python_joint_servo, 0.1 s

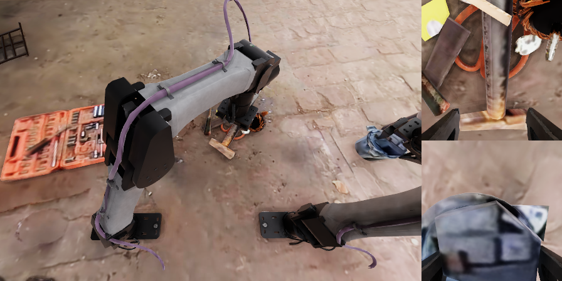R joints -56 109 85 -56 1 3, 222 -576 99, 8 -15 -99, -85 -53 1, 73. L joints -47 132 120 -77 0 -16, 309 -81 96, 1 -1 -100, -53 -85 0, 54. Camera 60 -1 554, 38 0 -92, -1 -100 0
right.servo_j([-0.971, 1.900, 1.478, -0.977, 0.013, 0.047])
right.gripper.move(0.073)
left.servo_j([-0.828, 2.304, 2.098, -1.348, -0.006, -0.271])
left.gripper.move(0.054)

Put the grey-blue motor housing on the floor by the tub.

right.servo_j([-0.978, 1.901, 1.516, -0.954, 0.022, 0.057])
right.gripper.move(0.031)
left.servo_j([-0.832, 2.321, 2.108, -1.359, 0.001, -0.282])
left.gripper.move(0.055)
